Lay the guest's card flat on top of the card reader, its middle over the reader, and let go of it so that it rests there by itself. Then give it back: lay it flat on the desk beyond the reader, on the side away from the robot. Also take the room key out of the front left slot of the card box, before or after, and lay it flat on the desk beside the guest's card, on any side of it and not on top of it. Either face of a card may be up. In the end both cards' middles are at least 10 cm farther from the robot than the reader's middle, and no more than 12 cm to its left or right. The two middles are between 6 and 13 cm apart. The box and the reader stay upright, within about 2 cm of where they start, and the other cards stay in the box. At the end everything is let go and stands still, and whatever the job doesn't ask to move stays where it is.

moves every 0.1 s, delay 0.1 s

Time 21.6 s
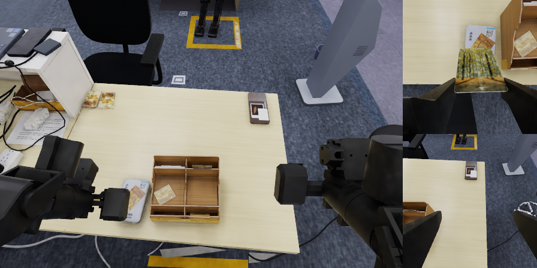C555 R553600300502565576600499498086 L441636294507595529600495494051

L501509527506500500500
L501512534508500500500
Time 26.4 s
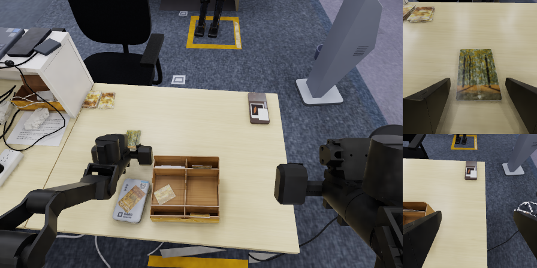C555 R553600300502565576600499498086 L437672357501554584600501499067

L496486497
L496486496
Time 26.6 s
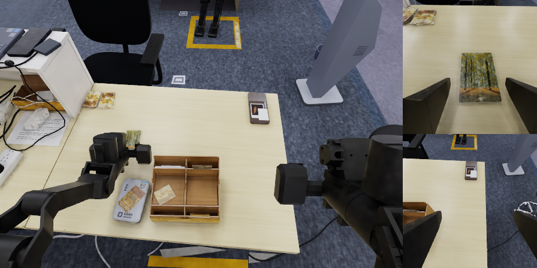C555 R553600300502565576600499498086 L436670357501554584600501499067

L497491497
L497490498
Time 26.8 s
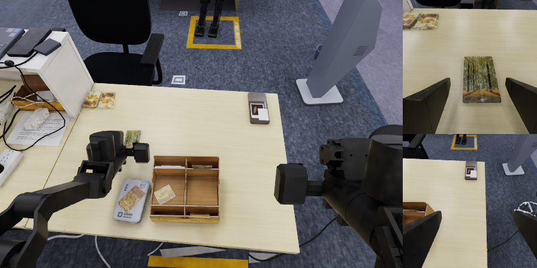C555 R553600300502565576600499498086 L435667356501554584600501499067

L497489497
L496487497
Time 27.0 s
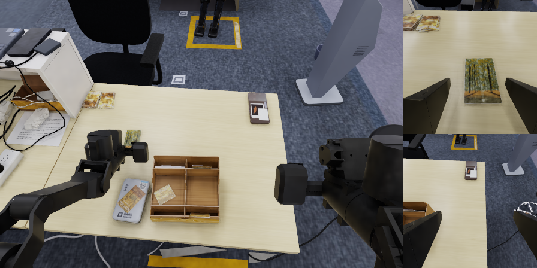C555 R553600300502565576600499498086 L435666356501554584600501499067

L496487497
L497491497
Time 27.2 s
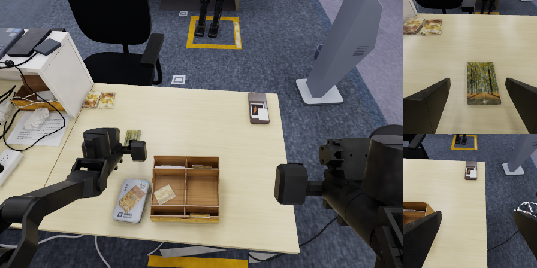C555 R553600300502565576600499498086 L434663356501554584600501499067

L499496498
hold
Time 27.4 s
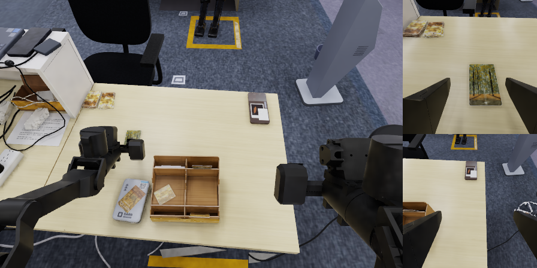C555 R553600300502565576600499498086 L433660355501554584600501499067

hold
hold
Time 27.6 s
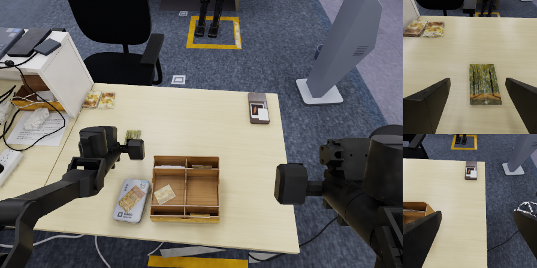C555 R553600300502565576600499498086 L433660355501554584600501499067

hold
L500501499499501500500
L504502494496503502500
L508504487493506504500
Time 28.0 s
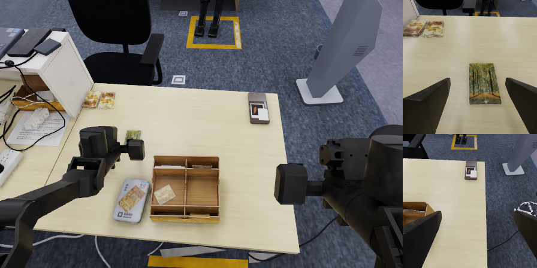C555 R553600300502565576600499498086 L433660355501555583600501498067

L511505479489509506500
L513507472486512507500
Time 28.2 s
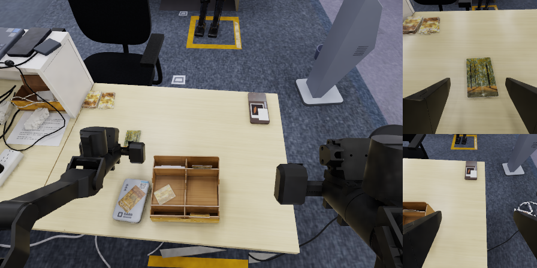C555 R553600300502565576600499498086 L435661352503560580600504493067

L515506465484515507500
L515505459483516507500
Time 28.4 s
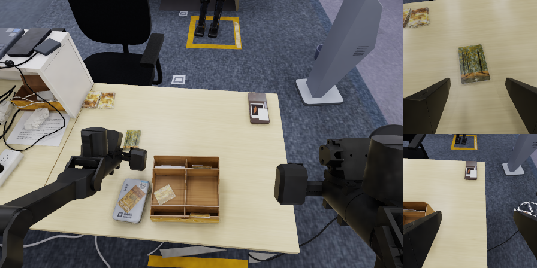C555 R553600300502565576600499498086 L437662346507568573598507483067

L516504454482517507500
L515503451482517506500
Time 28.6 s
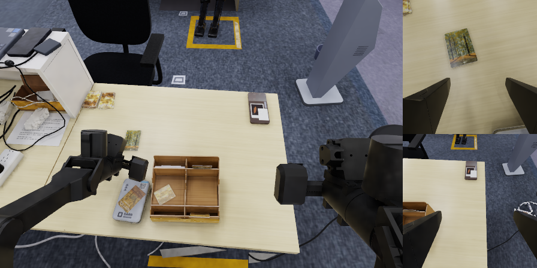C555 R553600300502565576600499498086 L440663337512577563595509471067

L514500450483518505500
L512499451484517504500
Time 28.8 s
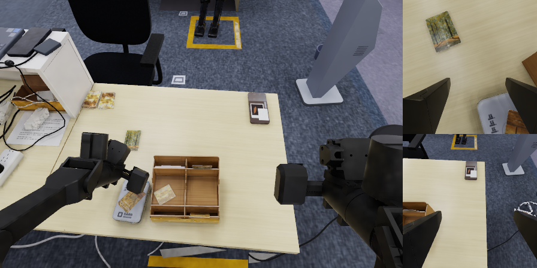C555 R553600300502565576600499498086 L443663330515582555592509462067

L509497455486515503500
L507496461488512502500
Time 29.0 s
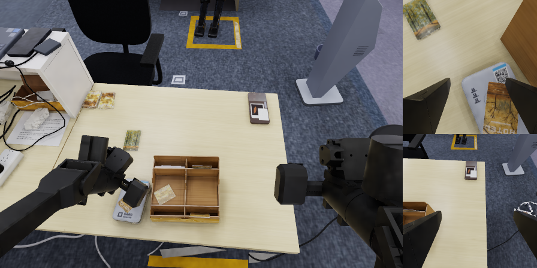C555 R553600300502565576600499498086 L446662318519589540585505447067

L506497470491509501500
L504498482495505500500
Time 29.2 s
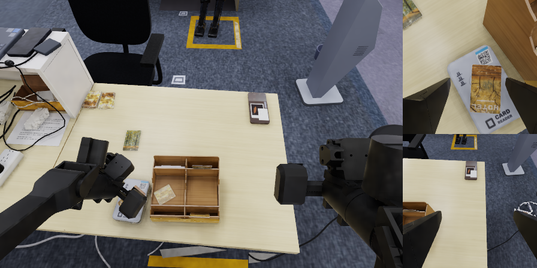C555 R553600300502565576600499498086 L447661311521592532581502441067

L501500493
L500500498
